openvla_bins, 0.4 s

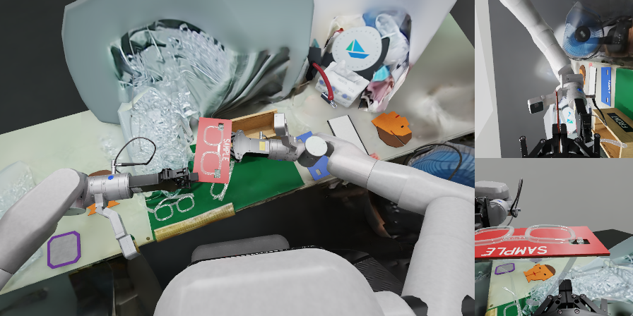R -49 -38 701, -99 -9 -8, 5 -91 42, 0. L -98 45 586, 98 -11 16, -10 42 90, 3. Camera 844, 0 -37 -93

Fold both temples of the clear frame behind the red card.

129 143 98 128 128 128 0 128 128 128 128 128 128 0
